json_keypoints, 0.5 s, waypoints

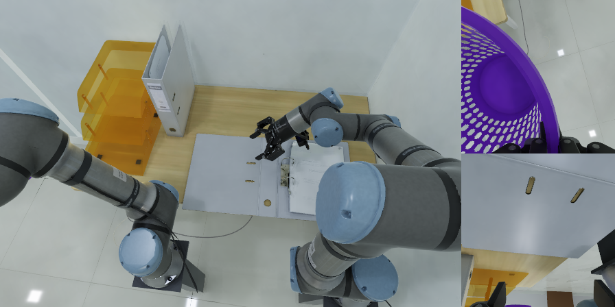R 389 20 153, -21 73 -65, -96 -28 1, 87. L 173 967 331, 9 -4 -100, -94 32 -9, 8. Camera -112 5 992, 49 10 -87, 10 -99 -5
{"right": {"points": [414.5, -67.9, 231.6, 440.5, 34.4, 153.2, 337.5, 4.8, 153.8]}, "left": {"points": [162.0, 971.0, 450.3, 159.4, 971.2, 329.5, 185.8, 962.3, 332.1]}}

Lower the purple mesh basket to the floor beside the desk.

{"right": {"points": [414.4, -67.8, 231.5, 440.6, 34.5, 153.2, 337.2, 4.8, 153.7]}, "left": {"points": [185.9, 1078.7, 228.3, 187.2, 1077.5, 107.9, 206.1, 1071.2, 109.8]}}
